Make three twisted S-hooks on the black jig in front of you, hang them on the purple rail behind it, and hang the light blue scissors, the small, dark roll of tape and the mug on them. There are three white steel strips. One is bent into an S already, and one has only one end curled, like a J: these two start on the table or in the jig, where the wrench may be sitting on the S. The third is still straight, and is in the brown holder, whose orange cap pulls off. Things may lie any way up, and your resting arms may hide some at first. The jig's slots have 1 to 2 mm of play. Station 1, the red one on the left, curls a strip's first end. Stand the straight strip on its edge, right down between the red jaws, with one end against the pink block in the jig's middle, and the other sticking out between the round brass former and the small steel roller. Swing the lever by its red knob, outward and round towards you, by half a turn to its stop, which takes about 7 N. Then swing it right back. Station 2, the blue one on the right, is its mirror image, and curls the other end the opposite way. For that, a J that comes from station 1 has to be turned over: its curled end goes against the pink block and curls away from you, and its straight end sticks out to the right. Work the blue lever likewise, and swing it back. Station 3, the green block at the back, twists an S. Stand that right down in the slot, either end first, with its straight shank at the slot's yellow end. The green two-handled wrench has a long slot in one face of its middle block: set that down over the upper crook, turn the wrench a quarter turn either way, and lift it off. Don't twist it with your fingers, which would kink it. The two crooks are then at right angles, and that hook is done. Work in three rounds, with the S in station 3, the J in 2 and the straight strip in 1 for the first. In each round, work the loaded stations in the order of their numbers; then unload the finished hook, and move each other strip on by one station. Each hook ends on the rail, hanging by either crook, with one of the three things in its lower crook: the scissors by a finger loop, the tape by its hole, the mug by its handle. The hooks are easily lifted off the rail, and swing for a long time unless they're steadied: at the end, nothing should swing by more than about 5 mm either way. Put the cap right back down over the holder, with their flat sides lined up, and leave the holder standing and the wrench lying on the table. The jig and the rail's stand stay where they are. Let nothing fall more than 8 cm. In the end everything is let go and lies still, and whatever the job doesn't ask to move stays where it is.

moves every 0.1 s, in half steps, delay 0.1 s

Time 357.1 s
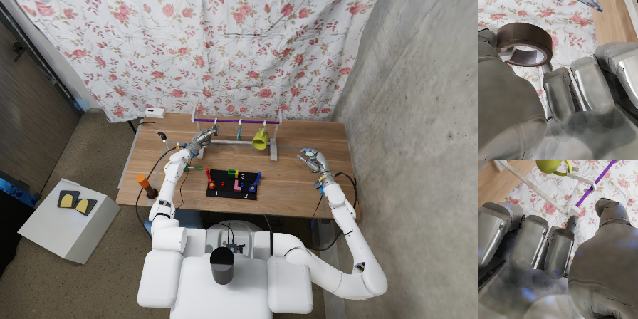C558 R577765422416529546446470421029e613744275 L466797481596476511508567574063e413780350

hold
L500500500500500500515
L500500500500500500515
L500500500500500500507
hold
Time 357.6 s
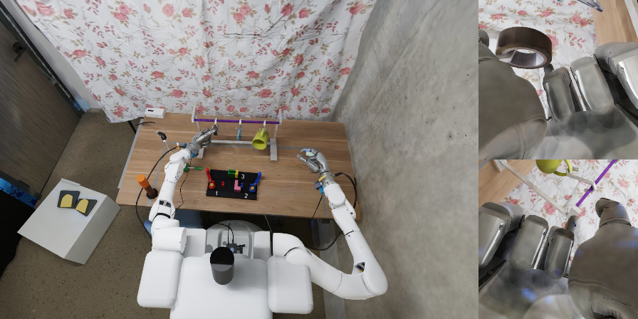C558 R577765422416529546446470421029e613744275 L466797481596476511508567574076e413780350

hold
hold
L474506497
L450512495
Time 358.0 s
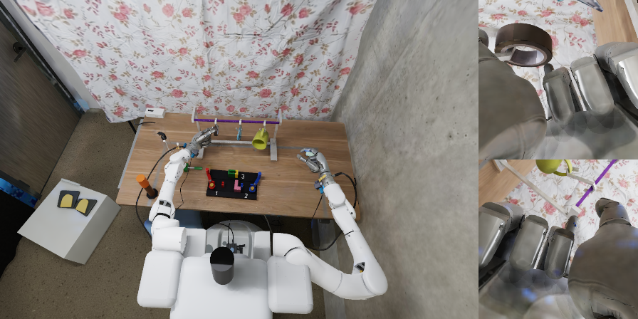C558 R577765422416529546446470421029e613744275 L466797481596476510509567574077e412780349

L442508474
L449498451
L473498460
L491496454
